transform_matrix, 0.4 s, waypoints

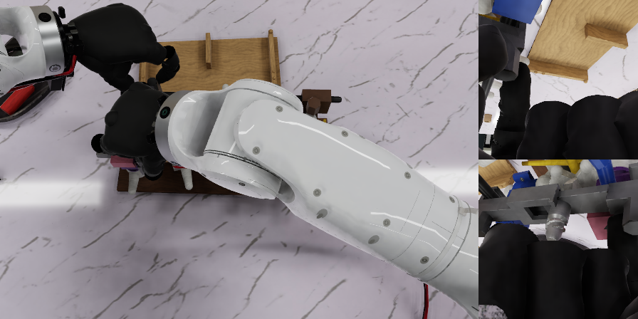R 367 146 129, -26 25 -93, -75 -66 4, 12, tips -10 -131 204, -3 -145 194, -24 -125 103, -9 -127 94, 10 -120 89. L 483 130 128, -37 -37 -85, 75 -66 -3, 10, tips 5 150 190, 4 160 183, -15 136 94, 0 135 82, 16 126 79. Camera 151 -2 700, 35 2 -93, 0 -100 -2
right matrix: 0.607 -0.751 -0.262 0.367 -0.709 -0.660 0.248 0.146 -0.359 0.036 -0.933 0.129; gripper: 0.012; thumb: -0.010 -0.131 0.204; index: -0.003 -0.145 0.194; middle: -0.024 -0.125 0.103; ring: -0.009 -0.127 0.094; little: 0.010 -0.120 0.089
left matrix: 0.555 0.747 -0.366 0.483 0.650 -0.664 -0.369 0.130 -0.518 -0.033 -0.855 0.128; gripper: 0.010; thumb: 0.005 0.150 0.190; index: 0.004 0.160 0.183; middle: -0.015 0.136 0.094; ring: 0.000 0.135 0.082; little: 0.016 0.126 0.079

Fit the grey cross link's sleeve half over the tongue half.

right matrix: 0.600 -0.756 -0.262 0.372 -0.714 -0.653 0.251 0.143 -0.361 0.036 -0.932 0.133; gripper: 0.000; index: -0.003 -0.146 0.194
left matrix: 0.535 0.759 -0.370 0.484 0.665 -0.649 -0.371 0.130 -0.522 -0.048 -0.852 0.128; gripper: 0.000
